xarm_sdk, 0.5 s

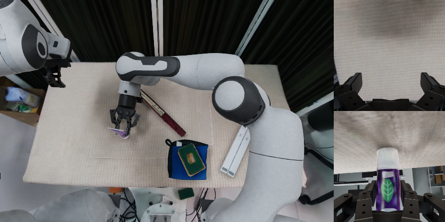R 315 180 62, -90 13 -41, -17 -98 5, 34. L 488 396 209, 2 2 -100, -100 1 -2, 85. Camera 106 -10 857, 36 1 -93, 5 -100 1
right.set_servo_cartesian([315.3, 180.2, 61.7, 173.5, 65.9, -15.5])
right.set_gripper_position(338)
left.set_servo_cartesian([488.5, 395.8, 209.0, -179.0, 1.0, -90.3])
left.set_gripper_position(849)

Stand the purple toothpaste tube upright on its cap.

right.set_servo_cartesian([315.3, 180.0, 60.4, 173.8, 65.8, -15.3])
right.set_gripper_position(727)
left.set_servo_cartesian([488.4, 395.9, 209.2, -179.0, 1.0, -90.4])
left.set_gripper_position(850)
